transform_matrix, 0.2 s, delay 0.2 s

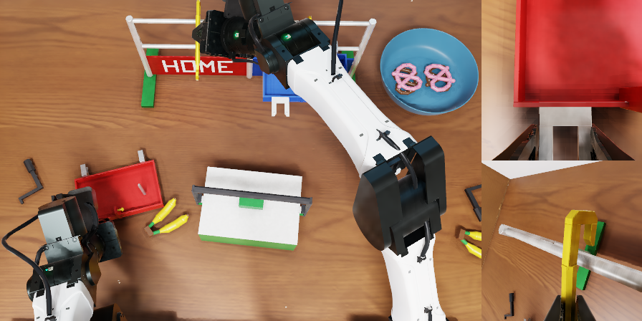R 504 112 208, 42 70 -58, 28 -71 -65, 7. L 193 307 27, 45 13 -89, 27 -96 0, 32. Camera 28 32 901, 33 1 -94, 1 -100 -1
right matrix: 0.865 0.279 0.416 0.504 -0.106 -0.709 0.697 0.112 0.490 -0.647 -0.584 0.208; gripper: 0.007
left matrix: 0.855 0.265 0.446 0.193 0.234 -0.964 0.126 0.307 0.463 -0.003 -0.886 0.027; gripper: 0.032

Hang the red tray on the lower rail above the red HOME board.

right matrix: 0.861 0.285 0.421 0.506 -0.108 -0.707 0.699 0.108 0.497 -0.647 -0.578 0.203; gripper: 0.000
left matrix: 0.868 0.214 0.447 0.224 0.177 -0.976 0.124 0.297 0.463 -0.029 -0.886 0.092; gripper: 0.000
